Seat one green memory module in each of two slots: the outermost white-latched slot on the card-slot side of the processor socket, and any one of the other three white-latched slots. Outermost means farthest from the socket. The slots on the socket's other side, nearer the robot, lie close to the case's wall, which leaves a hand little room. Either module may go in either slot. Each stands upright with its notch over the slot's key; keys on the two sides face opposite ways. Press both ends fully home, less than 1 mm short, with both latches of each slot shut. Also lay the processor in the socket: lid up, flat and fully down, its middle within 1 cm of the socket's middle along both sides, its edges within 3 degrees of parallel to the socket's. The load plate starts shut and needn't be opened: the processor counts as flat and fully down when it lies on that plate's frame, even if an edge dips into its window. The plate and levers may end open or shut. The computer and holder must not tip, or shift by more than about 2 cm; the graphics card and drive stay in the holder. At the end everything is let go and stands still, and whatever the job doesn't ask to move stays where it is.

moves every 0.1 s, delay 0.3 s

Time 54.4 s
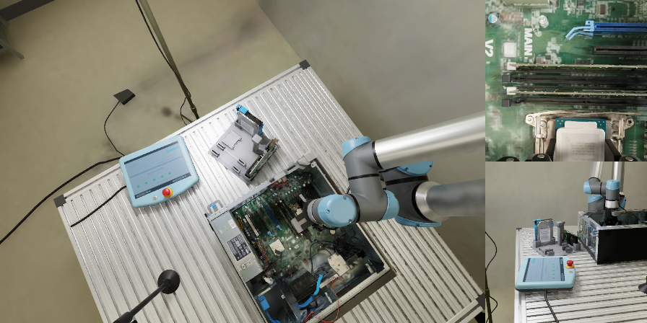C577 R559716251500600500449500586044

R500496500
R499496500
R499497500500500501514
R499498500500500501507
R499498500500500500507
R499499500500500500507
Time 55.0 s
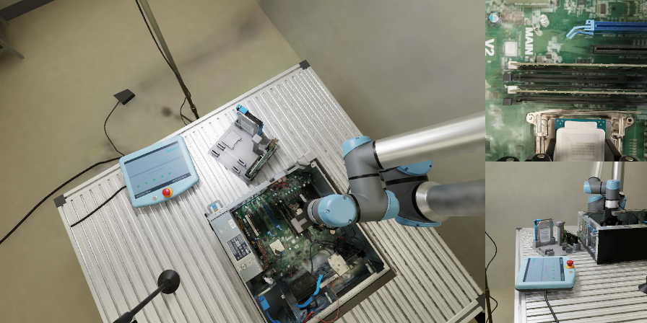C577 R559715251501600500449500586044

R500499500500500500505
hold
hold
hold
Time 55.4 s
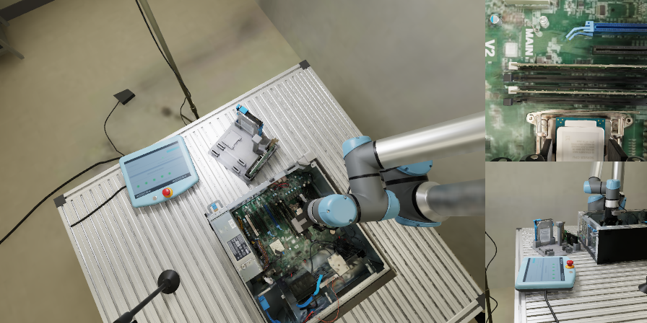C577 R559715251501600500449500586051

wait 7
R500497500
R500494500
R500485500
R500478500
R500467500
R500459500
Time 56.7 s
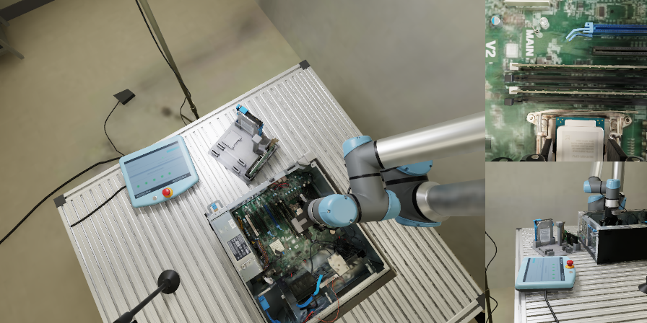C577 R559714251500600500449500586052

R500447500
R500439500
R501434500
R501431500
